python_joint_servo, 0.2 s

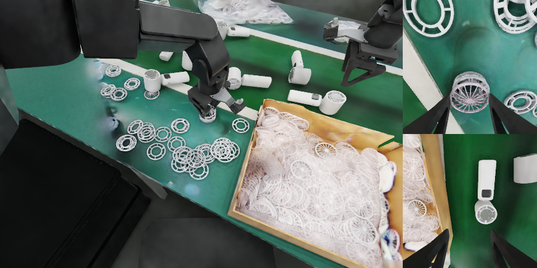R joints -96 55 111 -83 -83 39 71, 564 -336 159, 0 -1 -100, 92 -39 0, 54. L joints 82 -8 -108 69 45 -61 -42, 552 2 38, 0 0 -100, -73 68 0, 50. Torso joints 100. Base. Camera 217 26 467, 50 0 -86, 0 -100 0
right.servo_j([-1.684, 0.961, 1.939, -1.451, -1.455, 0.672, 1.237])
right.gripper.move(0.054)
left.servo_j([1.431, -0.134, -1.888, 1.212, 0.787, -1.069, -0.739])
left.gripper.move(0.050)
torso.move(0.100)
base.move(0.000, 0.000, 0.000)

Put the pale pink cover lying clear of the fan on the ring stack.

right.gripper.move(0.055)
left.servo_j([1.424, -0.134, -1.888, 1.211, 0.787, -1.069, -0.739])
left.gripper.move(0.046)
